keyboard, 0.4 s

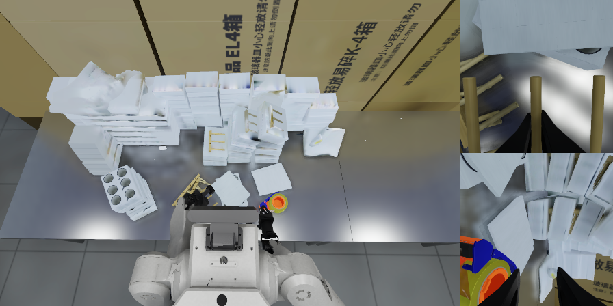R 162 1325 276, -7 37 93, 5 -92 38, 32. L -152 1369 337, 34 91 25, 59 1 -81, 9. Camera 1501, -1 91 41, 100 1 0

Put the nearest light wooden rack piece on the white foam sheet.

R> z2 L> d44 r4 w19 e4 j1 x9
